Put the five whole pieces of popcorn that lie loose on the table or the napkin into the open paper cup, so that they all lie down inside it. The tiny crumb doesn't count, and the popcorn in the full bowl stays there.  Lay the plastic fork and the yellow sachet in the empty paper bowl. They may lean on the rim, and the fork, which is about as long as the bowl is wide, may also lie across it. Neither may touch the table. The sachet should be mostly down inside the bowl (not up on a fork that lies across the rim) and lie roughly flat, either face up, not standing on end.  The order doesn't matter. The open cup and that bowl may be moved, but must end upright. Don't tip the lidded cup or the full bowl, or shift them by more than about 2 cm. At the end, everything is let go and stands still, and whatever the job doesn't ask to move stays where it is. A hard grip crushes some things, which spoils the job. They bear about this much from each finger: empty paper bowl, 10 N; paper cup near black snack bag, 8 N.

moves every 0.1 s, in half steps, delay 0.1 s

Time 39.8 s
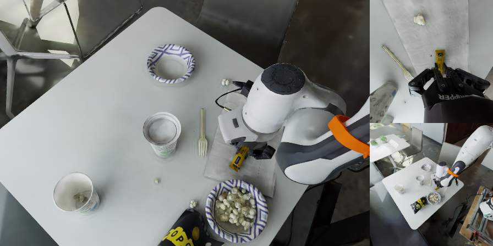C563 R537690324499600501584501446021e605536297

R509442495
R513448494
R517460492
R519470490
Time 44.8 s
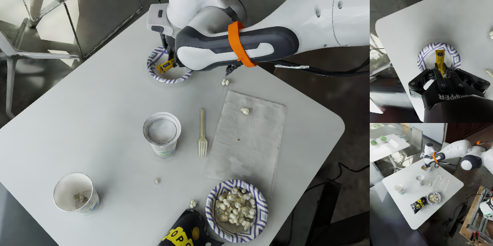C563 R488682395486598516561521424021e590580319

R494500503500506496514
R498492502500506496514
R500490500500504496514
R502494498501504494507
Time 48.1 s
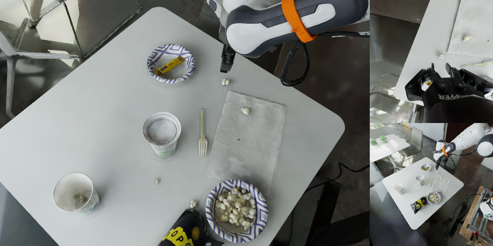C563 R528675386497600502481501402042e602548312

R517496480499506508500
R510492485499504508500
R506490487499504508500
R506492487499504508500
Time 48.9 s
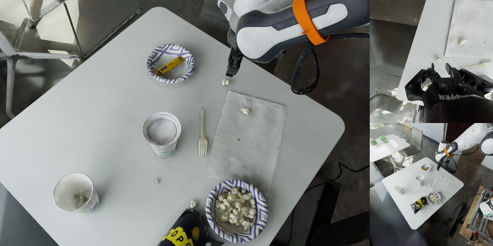C563 R531674383494600502476500403042e604544311

hold
R498502502
R498502504
R498502504
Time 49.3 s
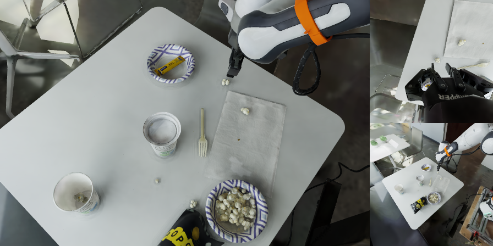C563 R532674382494600502477500403042e605543311

R498502504
R498502504
R498502504
R498502504
R498502504
R498502504
R498502504
R498502504
R498502504
R496502503
R496502501
R498504502
R498504500
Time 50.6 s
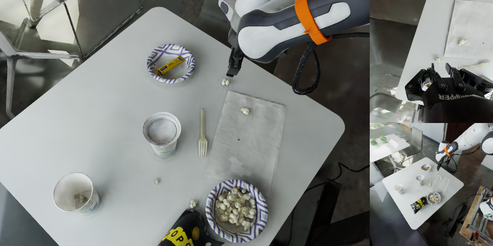C563 R531674382493600502477500403042e605543311

R500504500
hold
hold
hold
hold
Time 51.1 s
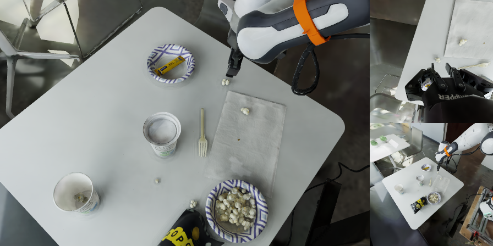C563 R531675383493600502477500403042e604544311

hold
R498514500498490500500
R496530500498480500500
R494554499500478500500
R494572503500480498500
R491576505502488500500
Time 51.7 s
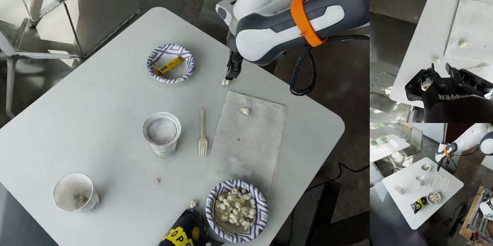C563 R531678382493600500485499401042e604546313

R491574507502492500500
R491558507
R491540507
R491524507
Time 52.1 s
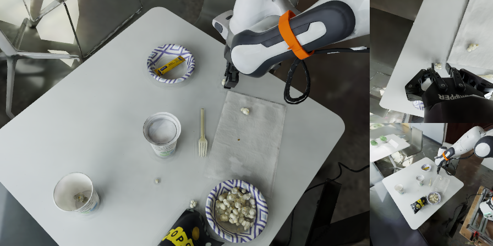C563 R531689382494600499488499401042e601552316

R493514507
R493506505
R495504505
R498502504502500500460
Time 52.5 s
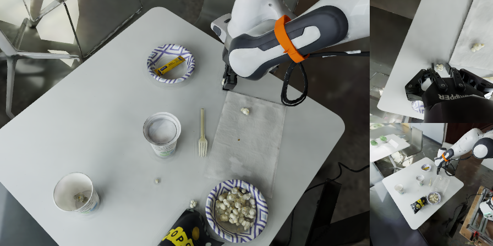C563 R530691382494600499489499401042e600554317

R498502504502500500460
R498502502502500500460
R500504500502500500470
R500506498502498500480
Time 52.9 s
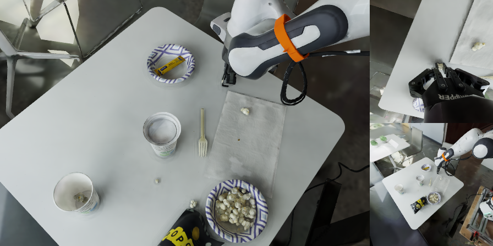C563 R529691383493600500488499401017e600554317

R500506498502498500486
R500506498502498500486
R502506498502500500486
R502506498
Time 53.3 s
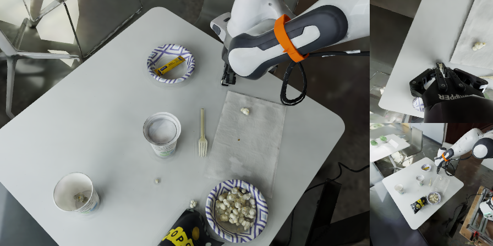C563 R529691383493600500489499401014e600554317

R504506497
R504506497
R504506497
R504506497
R504506497
R504506497
R504506497
R504506497
R504506497
R504506497
R504506497
R506476497
R509446495
R504398486500500502490
R497352477500500504490
R475330444499498508490
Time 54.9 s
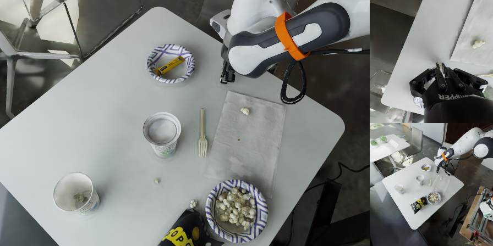C563 R527685384490600502489501401014e602551315

R459324410497498508490
R439348376497500510490
R425376358497502510490
R418406351497502510490
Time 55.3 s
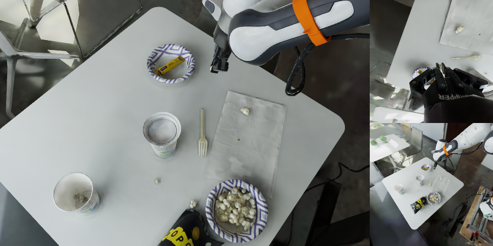C563 R514663372483598503491501400014e605541307

R413424354497504512490
R408438362499504512490
R403444369500504514490
R399452371500504514490
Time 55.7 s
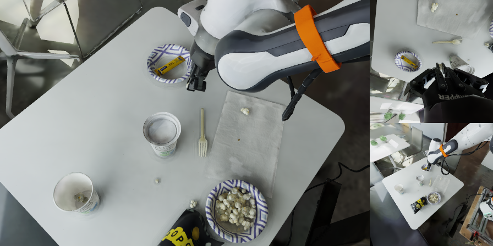C563 R497655350476597502492500400014e604537298

R393454374500504514490
R386458377500504514490
R380462380502504514490
R373472386502504514490
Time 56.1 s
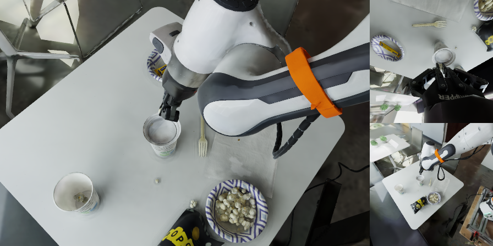C563 R481650329468595501493498400014e600538291

R367482387503504512490
R362490390504504513490
R358496392505504511490
R355508398505504511490
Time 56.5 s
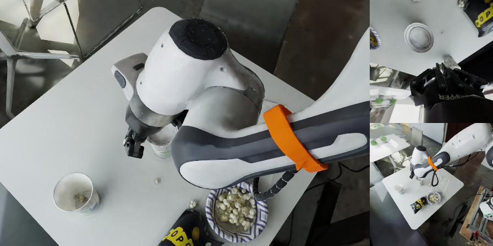C563 R465648311462593500493497400014e594543285

R351518401505504509490
R359546418505504507490
R367570433506504503490
R399586467506504501490
